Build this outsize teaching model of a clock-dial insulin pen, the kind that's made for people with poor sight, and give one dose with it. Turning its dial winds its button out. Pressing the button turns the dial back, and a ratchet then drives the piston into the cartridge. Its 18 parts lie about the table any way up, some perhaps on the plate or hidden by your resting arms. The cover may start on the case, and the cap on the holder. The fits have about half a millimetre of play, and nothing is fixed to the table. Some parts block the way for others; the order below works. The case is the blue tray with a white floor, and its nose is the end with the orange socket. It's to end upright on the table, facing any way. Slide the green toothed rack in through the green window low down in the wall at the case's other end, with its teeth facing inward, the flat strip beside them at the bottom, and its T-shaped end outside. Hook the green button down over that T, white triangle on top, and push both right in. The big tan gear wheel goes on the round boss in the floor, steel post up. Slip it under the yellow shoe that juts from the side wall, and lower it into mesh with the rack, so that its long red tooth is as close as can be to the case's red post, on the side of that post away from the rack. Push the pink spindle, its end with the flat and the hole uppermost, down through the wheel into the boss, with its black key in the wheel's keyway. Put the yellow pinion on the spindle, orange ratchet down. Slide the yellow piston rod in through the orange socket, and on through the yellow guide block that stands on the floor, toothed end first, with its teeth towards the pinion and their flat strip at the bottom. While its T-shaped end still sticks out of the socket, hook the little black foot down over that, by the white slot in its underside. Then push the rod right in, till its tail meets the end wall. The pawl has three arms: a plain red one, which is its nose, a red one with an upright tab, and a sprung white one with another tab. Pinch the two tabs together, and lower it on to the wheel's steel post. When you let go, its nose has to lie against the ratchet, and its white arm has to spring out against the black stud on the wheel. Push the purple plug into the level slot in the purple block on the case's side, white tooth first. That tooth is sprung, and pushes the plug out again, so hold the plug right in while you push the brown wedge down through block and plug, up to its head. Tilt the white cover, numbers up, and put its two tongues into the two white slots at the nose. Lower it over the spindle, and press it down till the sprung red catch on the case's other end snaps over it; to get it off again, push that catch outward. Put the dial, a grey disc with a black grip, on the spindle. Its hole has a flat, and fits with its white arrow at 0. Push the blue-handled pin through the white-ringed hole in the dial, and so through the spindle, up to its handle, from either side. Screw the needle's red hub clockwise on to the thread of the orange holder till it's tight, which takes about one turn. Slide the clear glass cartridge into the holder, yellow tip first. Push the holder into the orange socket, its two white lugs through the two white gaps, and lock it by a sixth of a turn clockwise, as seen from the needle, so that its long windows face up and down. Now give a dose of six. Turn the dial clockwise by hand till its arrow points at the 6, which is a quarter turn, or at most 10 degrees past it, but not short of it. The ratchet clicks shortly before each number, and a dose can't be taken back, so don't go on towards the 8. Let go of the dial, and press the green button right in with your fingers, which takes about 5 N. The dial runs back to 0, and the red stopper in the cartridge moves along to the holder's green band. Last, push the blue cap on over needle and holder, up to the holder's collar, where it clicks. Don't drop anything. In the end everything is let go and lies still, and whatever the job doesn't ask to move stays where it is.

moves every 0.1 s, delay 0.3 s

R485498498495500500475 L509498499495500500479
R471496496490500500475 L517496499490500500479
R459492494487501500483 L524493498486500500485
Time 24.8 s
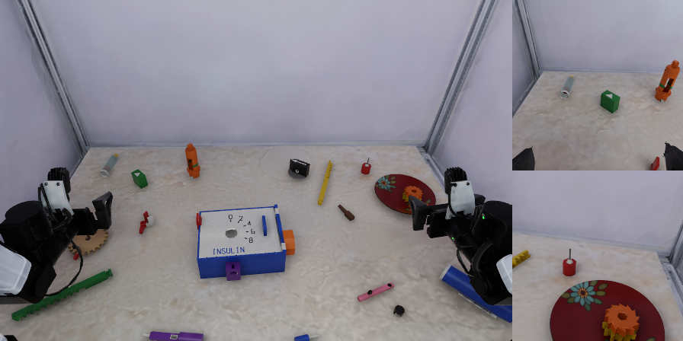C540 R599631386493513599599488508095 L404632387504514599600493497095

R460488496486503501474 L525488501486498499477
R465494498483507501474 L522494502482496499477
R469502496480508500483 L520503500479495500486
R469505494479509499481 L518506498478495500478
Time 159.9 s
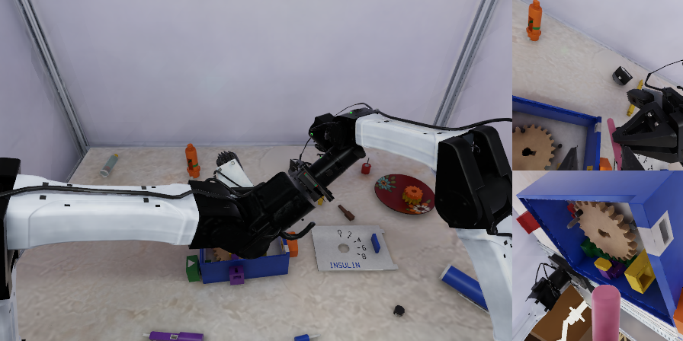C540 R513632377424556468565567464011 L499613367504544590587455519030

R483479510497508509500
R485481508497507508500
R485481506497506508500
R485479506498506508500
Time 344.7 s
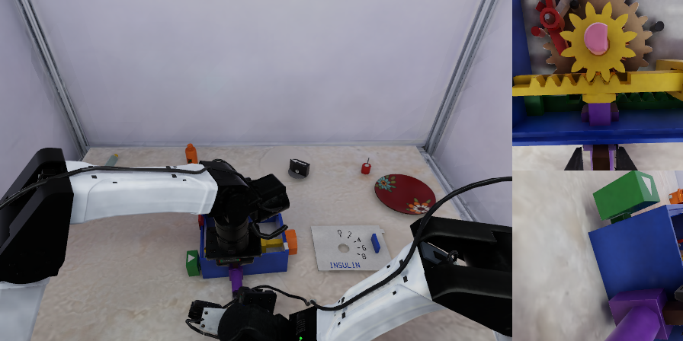C540 R489654339460548578522422559000 L488648353497598521600501508022

L502491501
L501493502
L500495501
L500496500
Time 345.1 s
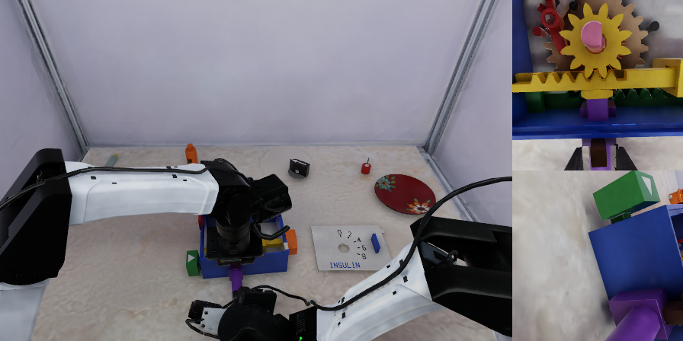C540 R489654339460548578522422559000 L488647353497597523600502508022

L501497500
L501497500
L501497500
L501497500
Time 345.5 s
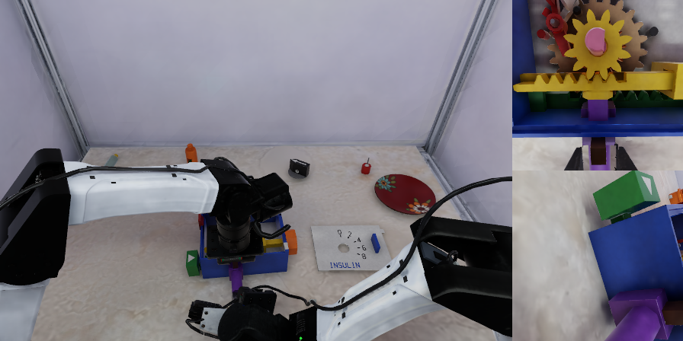C540 R489654339460548578522423559000 L488646353496597524600501510022

L501497500
hold
hold
hold
hold
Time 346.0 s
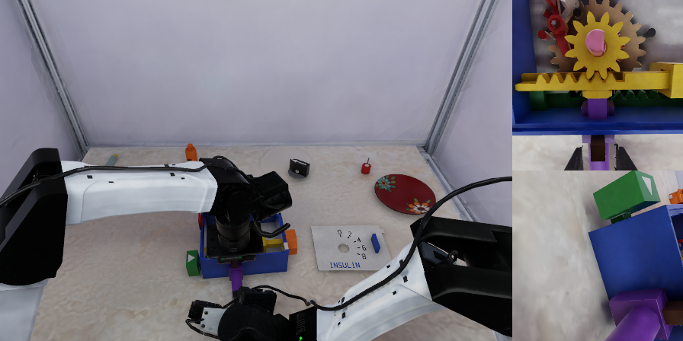C540 R489654339460548578522423559000 L488645353497597524600501510022

R507497487500500499507
R514494474500499499507
R514494472500500500507
R520481471500499502510
R521468474500499506510
R530462477500500506507
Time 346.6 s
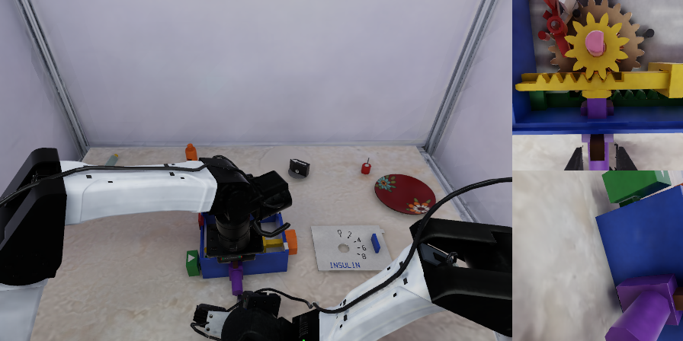C540 R493657337462550578519422559004 L488645353497597524600500510022

R520467482500500506500
R522472483499501506511 L500495499
R527479484498502505511 L500489498
R539480483497504504507 L500484498
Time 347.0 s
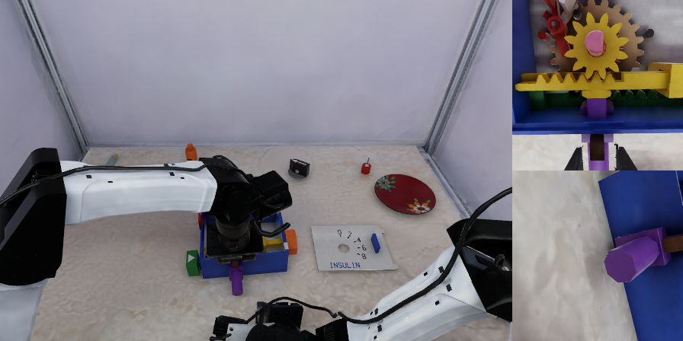C540 R502653332462550578519422560013 L488645353497597524600500510022

R527480485498503505500 L499488498
R527480490495507507500 L497486497
R532485494493510507500 L496484496
R536490495492511506500 L497482496
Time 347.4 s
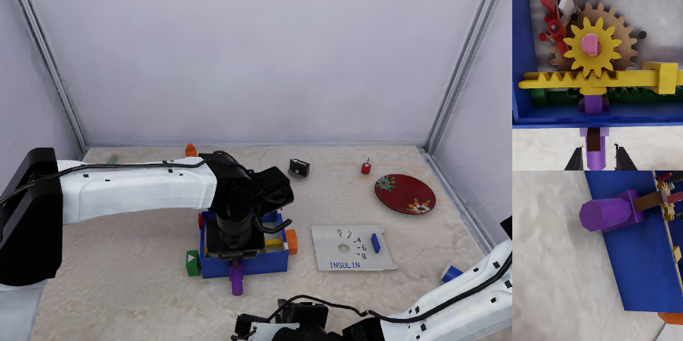C540 R511648329464551578522423560024 L489642353498597525600500509022

R540490499490514507500 L503486490500508500507
R540493502488517508500 L508493484500516500507
R541497504486519508500 L512498479501522500505
R542500505485520509500 L515502477501527501500
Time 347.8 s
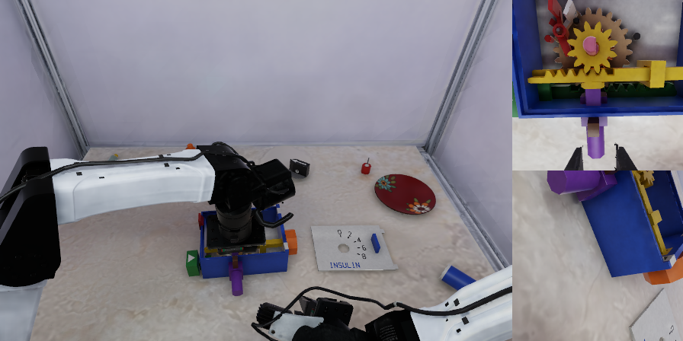C540 R520644328468554578532429562024 L489638353498597525600500509023

R541503504483520509500 L515506477500528501500
R541504502482519509500 L517508478500529500500
R540504502482519509500 L518509478500529500500
R538504501482519509500 L519509477501530499500
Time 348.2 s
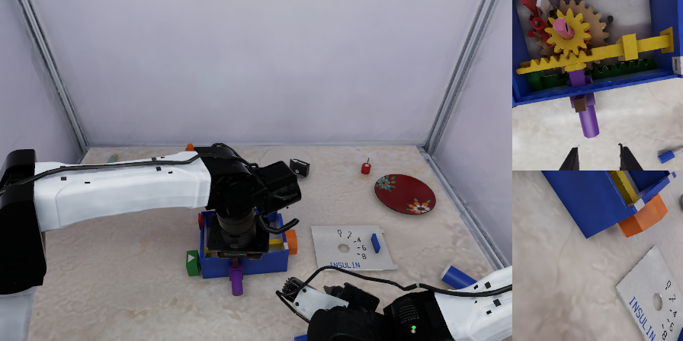C540 R532642332478559578550438561024 L493634347503596526600499490028

R536505503482518509500 L521508477501530498500
R535506504482518508500 L521510477501530498500
R533507507482518508500 L521512478501530498500
R530506508481517509500 L521514478501530498500
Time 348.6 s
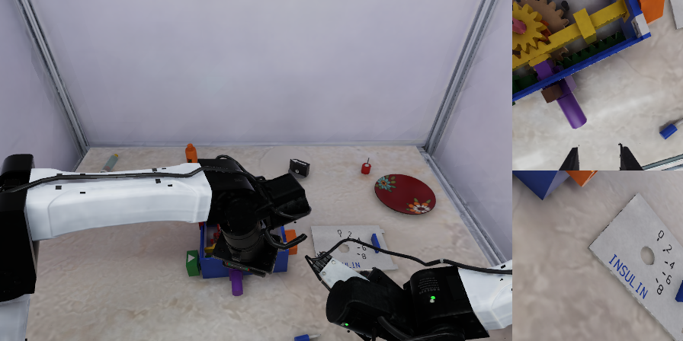C540 R544642336489568572568452555024 L498635340509596526594500465028

R526507512481516509500 L521516477500531498500
R522505515482516510500 L522517476500531498500
R515504520483515511500 L523519476500531498500
R508501526484514512500 L523522476501531498500
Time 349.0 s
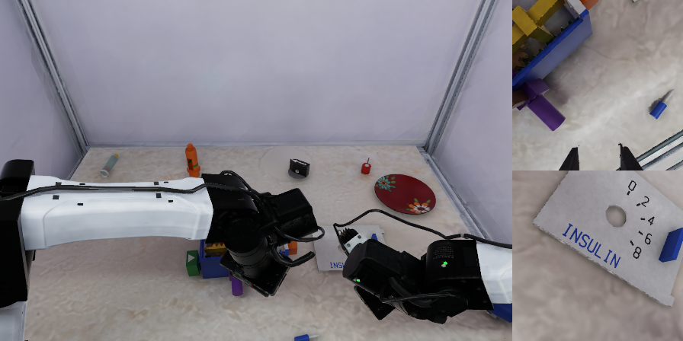C540 R556644342500577563583464544024 L503637334516596523581500441028

R501500533484513513500 L522527476501531498500
R499500536485512513500 L521531476500530499500
R493498525489506511500 L516529482500523499500
R492497522490504510500 L516530483499522500500
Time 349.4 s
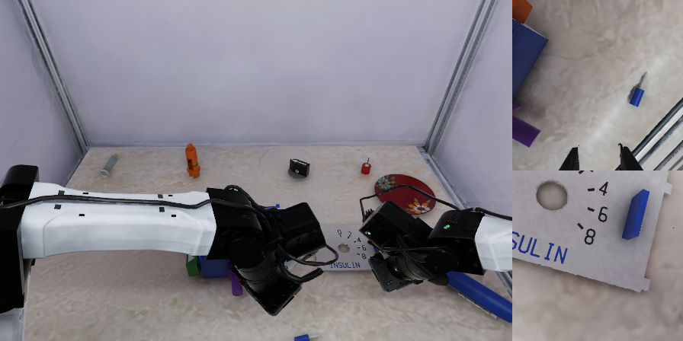C540 R567647350508586550594476526024 L509639327524595520562500422028

R491497520490504510500 L515534484499521501500
R492496524491505510500 L514536483499520501500
R492496518493503508500 L510534486498516502500
R491495512494502507500 L506528489498511501500
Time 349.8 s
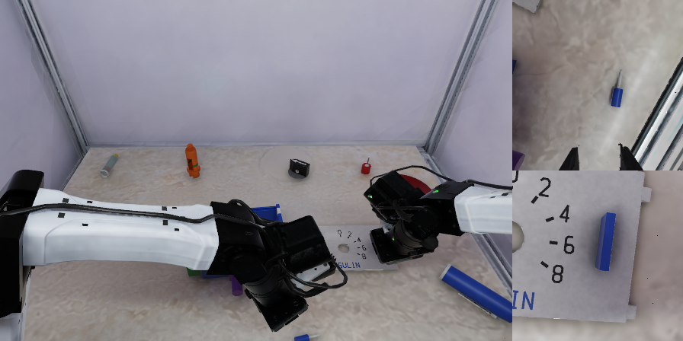C540 R570648360508592539598486514024 L513641323530594516544501410028

R490494510495501507500 L504524493498507501500
R490494512495502507500 L502522495497504501500
R491494512496502506500 L501522495497504502500
R490494510496501506500 L500522495497503502500
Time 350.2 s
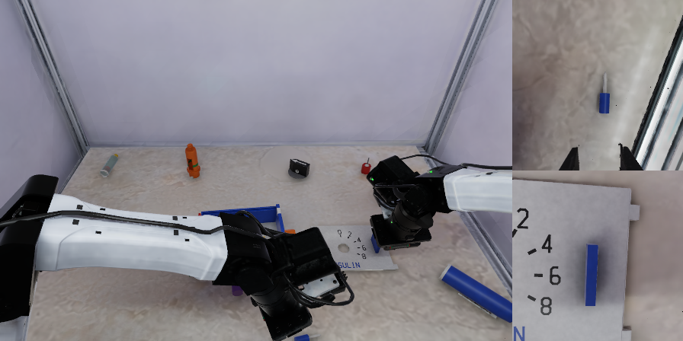C540 R572650366506595532599491506024 L516644320532594513533502405028

R490494509496501506500 L500521496497503502500
R491494509497501506500 L499515497
R491494509497502506500 L501505499
R489493507497501505500 L502498501
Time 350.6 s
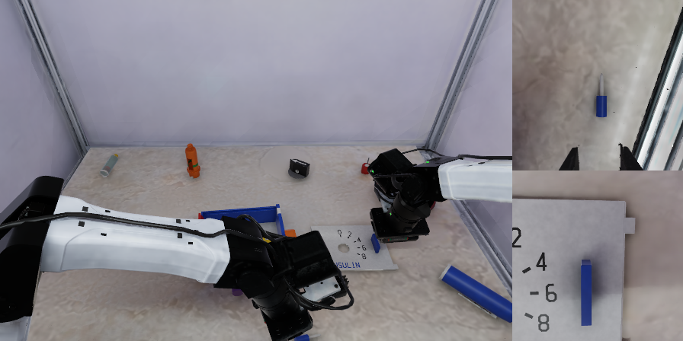C540 R573650369506596528600494503024 L516647319532594511530501405028

R488492505498500505500 L501497502
R487492503499499504500 L500497502
R488492501499499504500 L500497502
R488493501499498504500 L500497502
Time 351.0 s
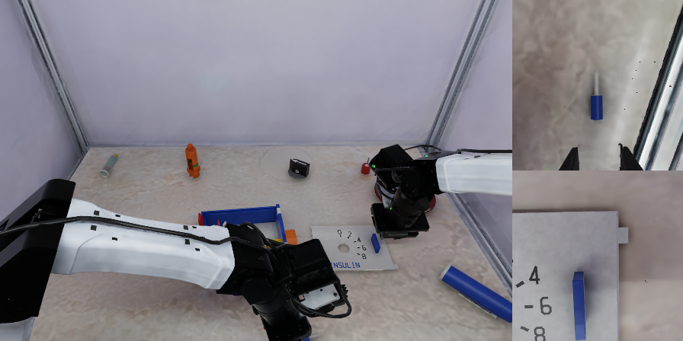C540 R574650372505597525600495499024 L516650318531595509528499404028

R488492502500498504500 L500498501
R489493502500498504500 L500498501
R492496500 L500498501
R495499499 L500498501
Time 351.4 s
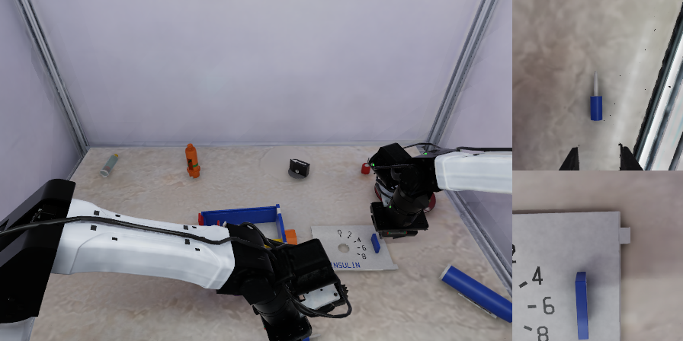C540 R574650372504597524600496499024 L516650318531595509528499404028

R497500499 L500498500
R498500499 L500498500
L500498500
L500498501
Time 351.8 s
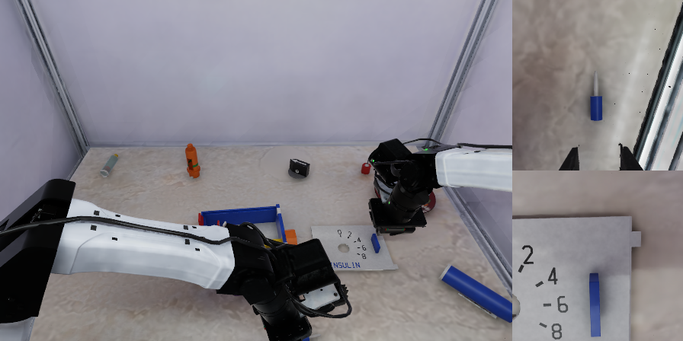C540 R572649373501597524600499500024 L516650318531595509528499404028

L500498501
L500498501
L500498500
R500511504 L504508502
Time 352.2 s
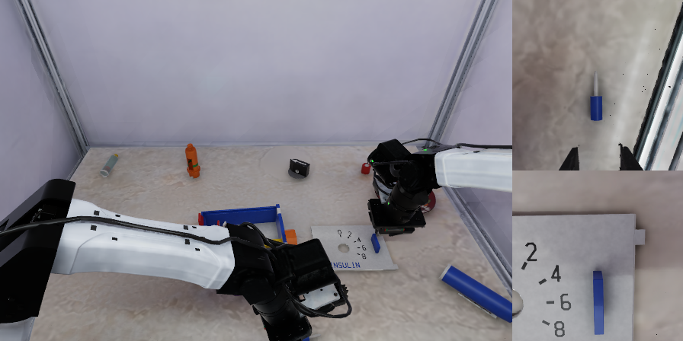C540 R571649372501597524600499500024 L516650318531595509528499404028

R500519506 L507516504
R499525508 L509522506501500500500
R500524506 L510524505
R502522504 L510524506
R503521502 L510519505
R504520500 L510516505
R505519499 L509516505
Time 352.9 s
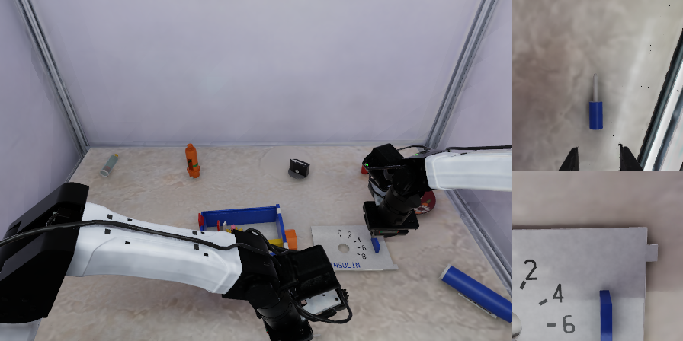C540 R570653375501597524600499500024 L517655318530595508528499404028

R505518498 L508515505
R505517498 L508515505
R505518498 L508515505
R506516497 L507513505
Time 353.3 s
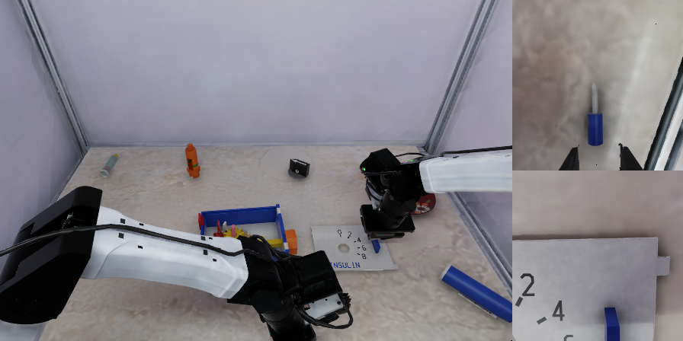C540 R570657376500597525600500500024 L519658319530595508528499404028

R506513496 L506510505
R506510495 L506507505
R506509495 L505506505
R507509494 L504506504
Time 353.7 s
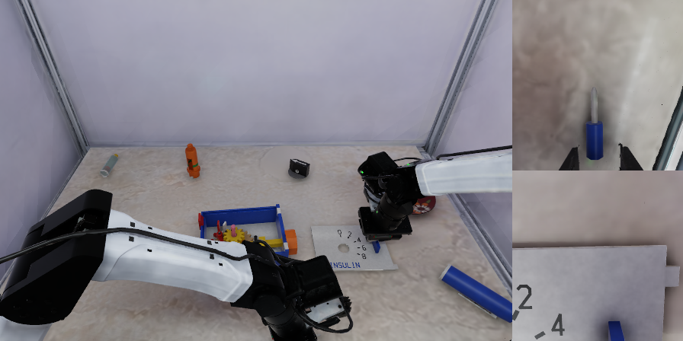C540 R569659377500597525600500500024 L519661319530595508528499404028

R507509494 L503505504
R506508495 L503503502
R504504498500499499495 L502501501501501500495
R501502500501499500495 L501500500500501500495
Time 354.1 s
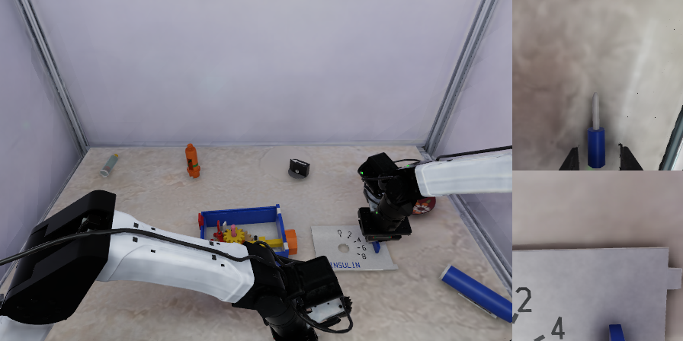C540 R570660377500597525600500500024 L520662319531595509528499404028

R500501500501499500490 L501499500500501500490
R500500500500500500490 L500499500500500500490
R500498501501500500492 L500499500500500500490
R500498501500500500494 L499499500500500500492
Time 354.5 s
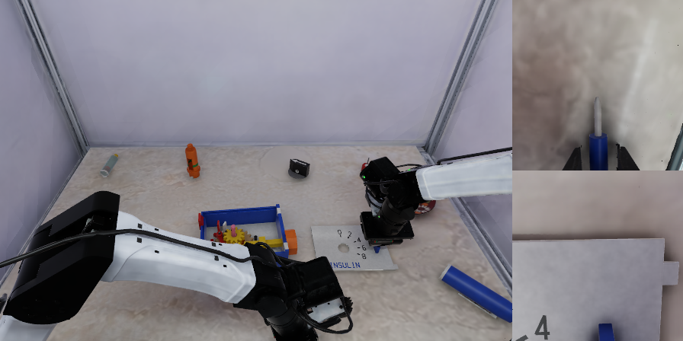C540 R571662376501597524600499501019 L520663320531595509527500404023

R500498501500500500495 L500499500500500500493
R500498501500500500495 L500499500500500500494
R500498500500500500495 L500499500500500500495
R500498500500500499495 L499500500500500500495
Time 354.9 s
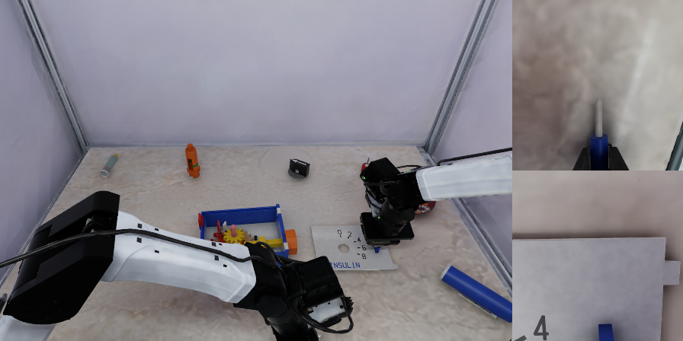C540 R571662376500597525600499501007 L521663320531595509527500404012

R500498500500500499505 L499499500500500500505
L499500500
hold
hold
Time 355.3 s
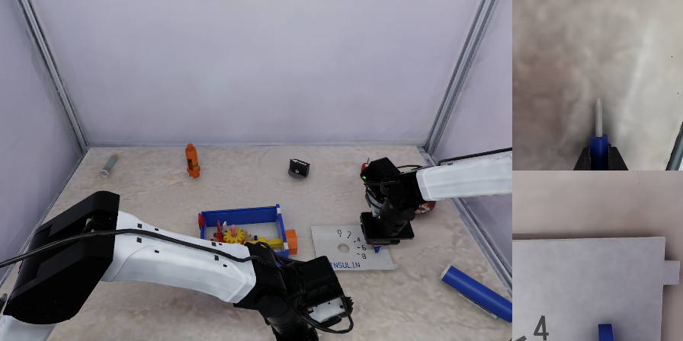C540 R571662376500597525600500501007 L521663320531595509527500404012

R501498501
R501498501
R501498502
R501498502
R501498502
R500499502
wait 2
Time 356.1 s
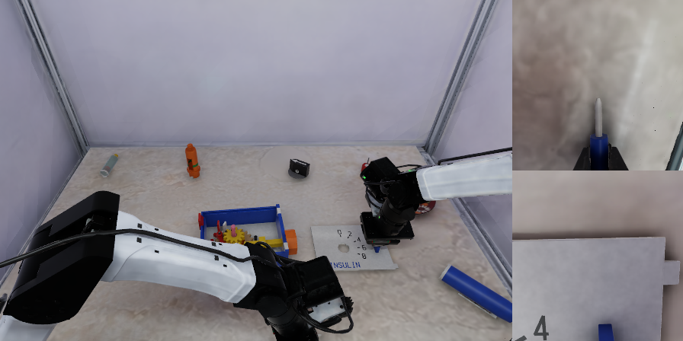C540 R571662376500597524600499501007 L521663320531595509527500404012

hold
R501480500 L499480499
R501460500 L499460499
R493440500501500502500 L483448509505501500500
R484425500502500505500 L468439518509502499500
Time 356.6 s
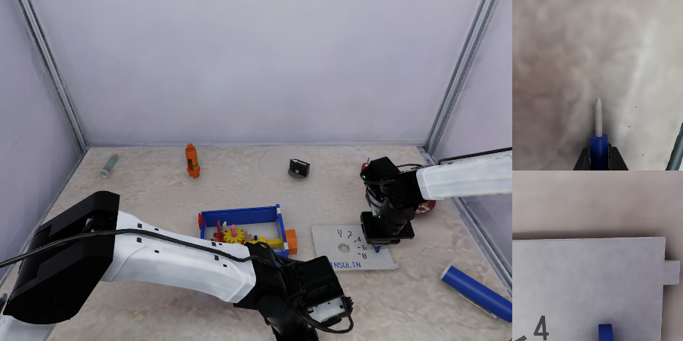C540 R571662376501597524600499501007 L521663320531595509527500404012

R473422498502499507500 L452438526514503499500
R466427492499499507500 L441446530516504501500
R460448487496499508500 L443464528515504503500
R458464485494500509500 L448477524514505505500
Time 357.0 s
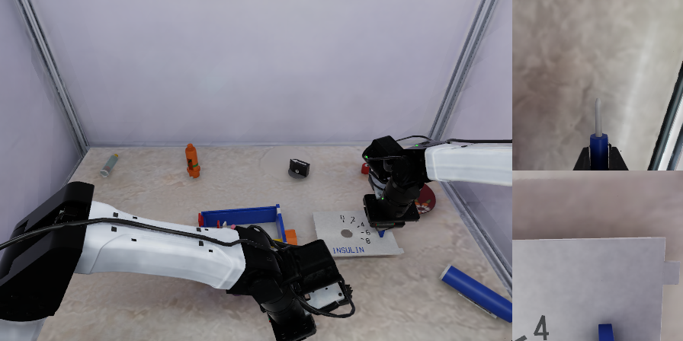C540 R570646378502597526600498501007 L517651323533594512526503404012

R457478485493500510500 L454483522513505505500
R452491488492500510500 L455487521513505505500
R447499491493500511500 L455488522514505503500
R444502493494500512500 L455488523514504502500
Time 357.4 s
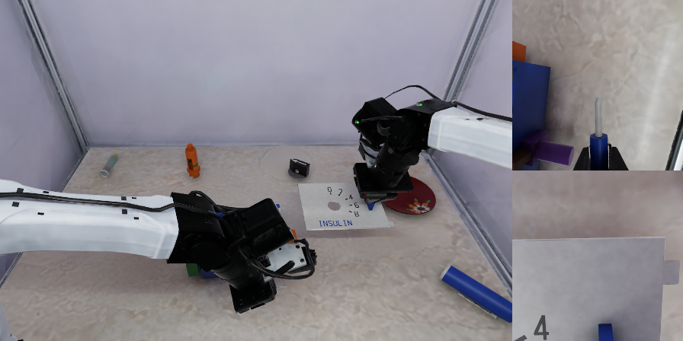C540 R559627378497596528600502504007 L502638332535591524524516404012

R443502494495500513500 L458490524515504501500
R442500496496500514500 L462492525515505500500
R441498497496500515500 L462495525515505500500
R455498497497500512500 L475496518512504500500
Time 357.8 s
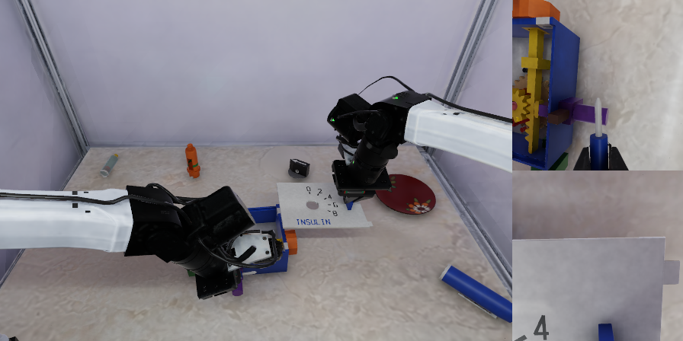C540 R547626376492597524600507505007 L488635338533589532520527406012

R454498497496500512500 L476495519512504500500
R451498497497500513500 L476496520513505499500
R443498498497500514500 L466499523514505500500
R438502496496499515500 L461499525514505500500
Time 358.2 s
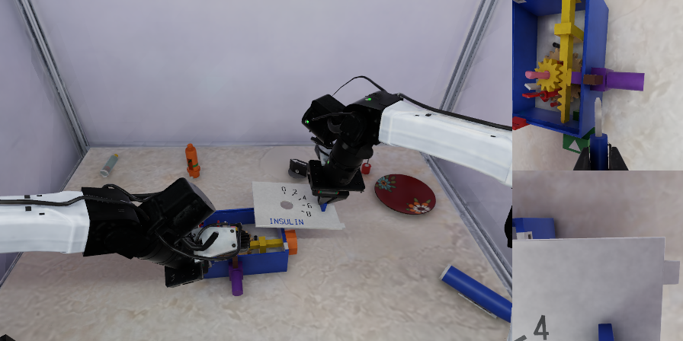C540 R534626376485596522599514506007 L476634345533585541517537409012

R436503496496499515500 L465497525515506499500
R437504498496499515500 L468498524515508498500
R445509499497499514500 L469501522514508499500
R453514499498499514500 L470502522514509499500
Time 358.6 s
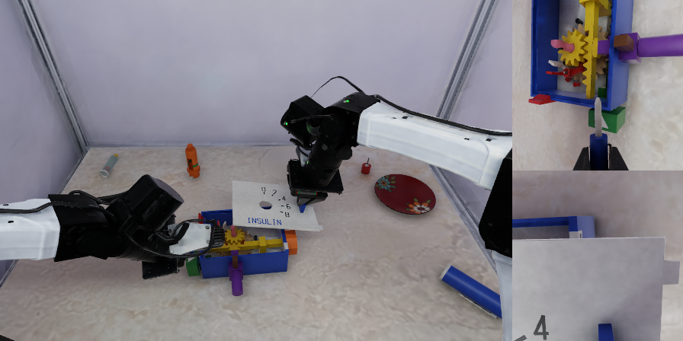C540 R522627375479596520598520506007 L464634352533580550515548413012

R461517499498499512500 L475501521514510498500
R468513499498499511500 L485499515511509498500
R475515498498499509500 L491498512510509498500
R480515496497499508500 L495496510510509497500
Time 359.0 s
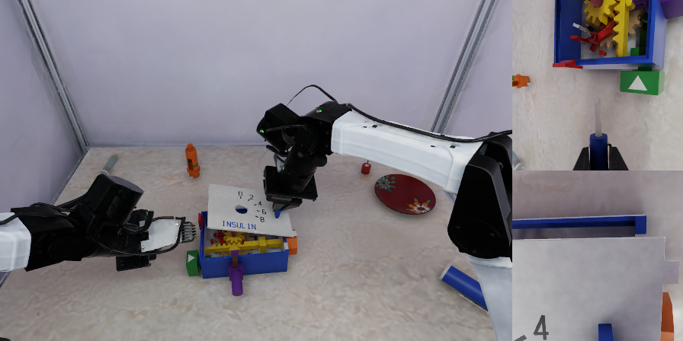C540 R510631375473595518596526507007 L450636359533574558513558419012

R483514496497499507500 L493499509509508497500
R484513495497499507500 L492500509507506498500
R485512495497499507500 L496498507506506498500
R485513494497499506500 L499497506506506497500
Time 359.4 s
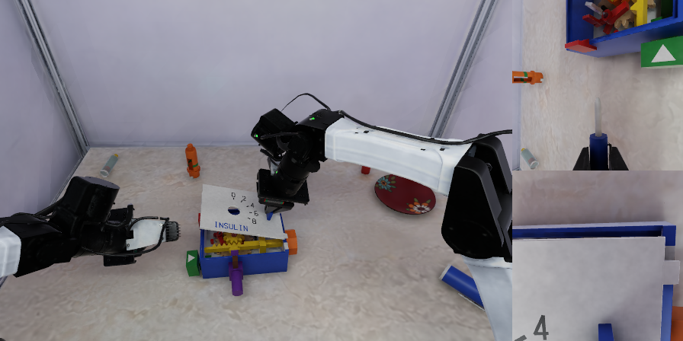C540 R506633376471594519596529507007 L443637363535569563509564424012

R486511494497498506500 L499499504505505497500
R485509495497498507500 L499500503504505497500
R486511495497498506500 L500499503504505497500
R486511494497498506500 L500498503504504497500
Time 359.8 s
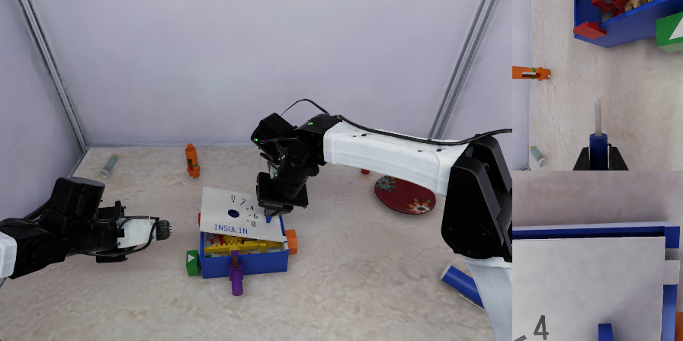C540 R506635376470594519595529506007 L439637366537566565508568427012

R487510494497498506500 L502499501503504498500
R487510494497498506500 L504499499502504498500
R487508494497498506500 L505499499501503498500
R487506494497498506500 L505500499501503497500
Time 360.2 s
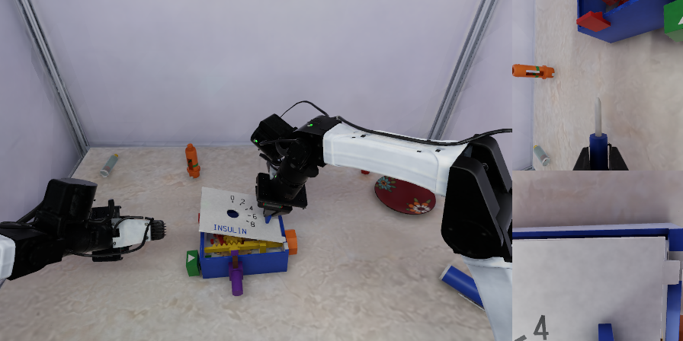C540 R505636376470593519595530506007 L437638368538564567507570429012

R487506494497498506500 L505500499501502497500
R488505495498499505500 L505500499501502497500
R491503496498499504500 L504500498
R494501498 L503500499
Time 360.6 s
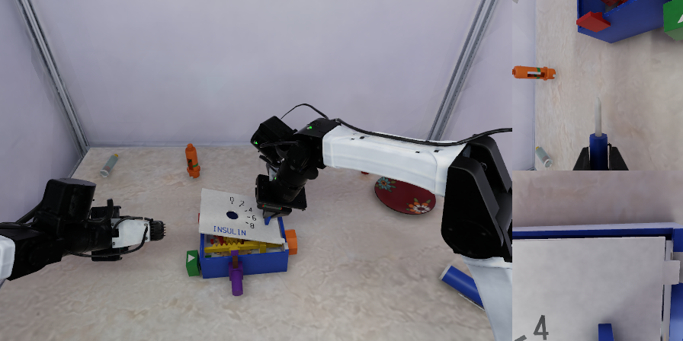C540 R505637376468593519595531506007 L437638368539564567506570429012

R497501500 L502499499
hold
R502501501
R502501501
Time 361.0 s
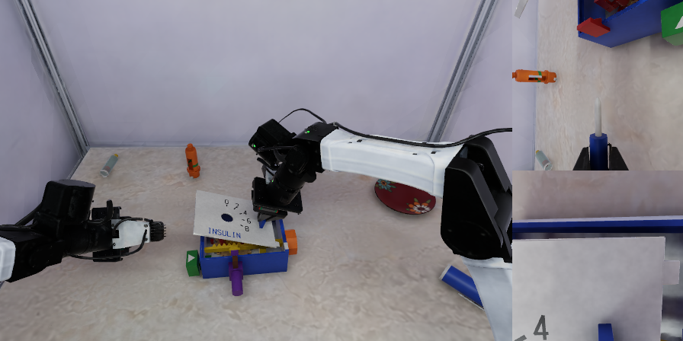C540 R502638375464592516593535507007 L438638367541563566506571430012

R502500501
R502499501
R502500501
R502499500
